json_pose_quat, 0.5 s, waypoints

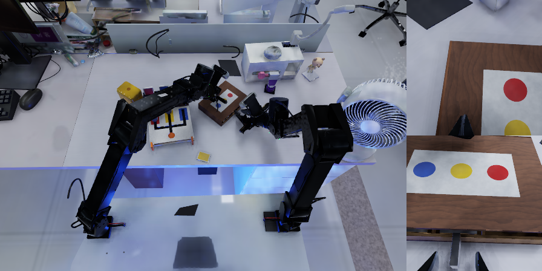R 414 -195 25, 61 59 -53, 70 -71 1, 29. L 506 -100 54, 53 -48 -70, -67 -74 0, 0. Camera -121 -16 832, 48 -2 -88, -3 -100 1
{"right": {"position": [0.414, -0.195, 0.025], "rotation": [0.180, -0.810, -0.332, -0.449], "gripper": 0.029}, "left": {"position": [0.506, -0.100, 0.054], "rotation": [0.138, 0.861, -0.332, 0.359], "gripper": 0.000}}

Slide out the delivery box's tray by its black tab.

{"right": {"position": [0.420, -0.188, 0.020], "rotation": [0.181, -0.809, -0.333, -0.450], "gripper": 0.030}, "left": {"position": [0.504, -0.100, 0.045], "rotation": [0.137, 0.863, -0.333, 0.355]}}
